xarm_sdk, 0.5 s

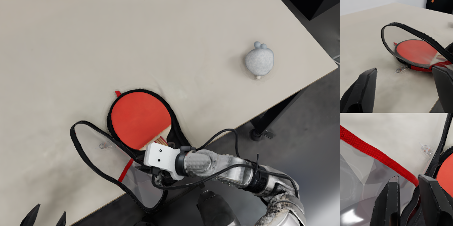R 273 -18 85, 57 66 -49, 75 -66 -1, 15. L 261 182 185, 65 -73 -21, -75 -66 1, 50. Camera 110 3 844, 29 -18 -94, -54 -84 0
right.set_servo_cartesian([272.6, -17.5, 84.5, -178.6, -60.7, 47.7])
right.set_gripper_position(159)
left.set_servo_cartesian([260.6, 181.6, 184.5, 175.9, -78.0, -44.5])
left.set_gripper_position(519)

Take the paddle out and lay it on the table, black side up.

right.set_servo_cartesian([270.7, -75.9, 67.8, -177.8, -52.1, 15.6])
right.set_gripper_position(434)
left.set_servo_cartesian([260.6, 181.7, 184.5, 175.8, -78.0, -44.3])
left.set_gripper_position(523)
